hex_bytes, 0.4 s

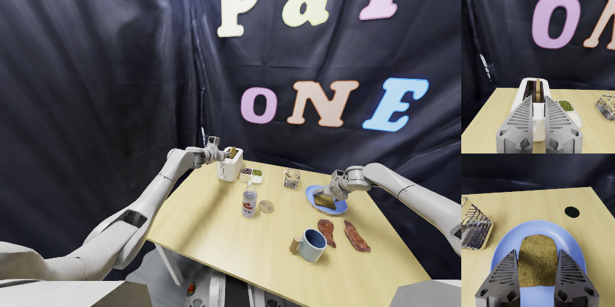R 570 630 568, 20 86 48, 92 1 -39, 107. L -28 427 745, 37 42 83, 93 -9 -37, 30. Base. Camera 660, 0 50 87, 100 0 0

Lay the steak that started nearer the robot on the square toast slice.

89E8257027E58088101D0800800800800800800BDF800800800
